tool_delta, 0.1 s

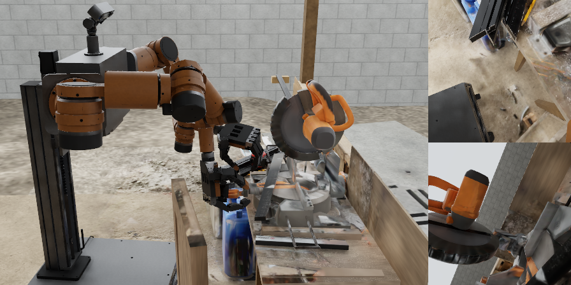R 111 743 1523, 100 5 0, 4 -94 -33, 51, tips -93 -75 148, -104 -126 153, -81 -145 152, -37 -90 43, -19 -109 35. L 124 783 1854, 0 100 0, 97 0 25, 57, tips -95 73 150, -108 131 154, -84 150 152, -36 90 43, -19 109 35. Camera 902, 0 34 94, 100 0 0

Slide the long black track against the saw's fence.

R500500500500500500499t500499499i499499500m499499500r500500500l500500500 L498499502500500500499t500499501i500500500m500499500r500500500l500500500
